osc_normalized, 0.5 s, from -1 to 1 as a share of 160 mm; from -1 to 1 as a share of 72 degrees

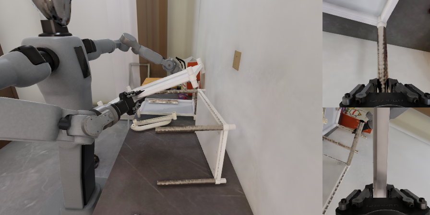R 400 -149 389, 48 88 7, -39 14 91, 21. L 707 649 192, 75 24 -61, -31 95 0, 21. Camera 514 -856 646, -5 91 -41, 100 6 0

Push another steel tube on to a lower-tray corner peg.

[0.000, 0.000, 0.000, 0.000, 0.000, 0.000, 1.00, -0.014, -0.003, -0.060, 0.000, 0.000, 0.000, 1.00]
